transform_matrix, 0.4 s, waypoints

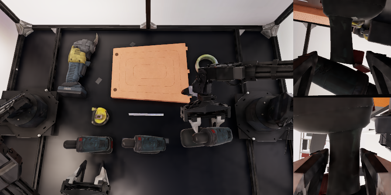R -92 -201 154, -86 -6 -50, 11 -99 -8, 38. L -192 177 103, 89 -7 -45, -2 98 -19, 60. Camera -147 -15 819, 27 2 -96, 2 -100 -1
right matrix: 0.494 0.114 -0.862 -0.092 0.130 -0.990 -0.057 -0.201 -0.860 -0.084 -0.503 0.154; gripper: 0.038
left matrix: -0.452 -0.017 0.892 -0.192 -0.180 0.981 -0.072 0.177 -0.874 -0.193 -0.446 0.103; gripper: 0.060

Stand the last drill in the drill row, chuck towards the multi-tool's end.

right matrix: 0.459 -0.006 -0.889 -0.126 -0.178 -0.980 -0.085 -0.216 -0.871 0.197 -0.451 0.090; gripper: 0.001
left matrix: -0.450 -0.018 0.893 -0.192 -0.181 0.981 -0.071 0.177 -0.874 -0.194 -0.445 0.103
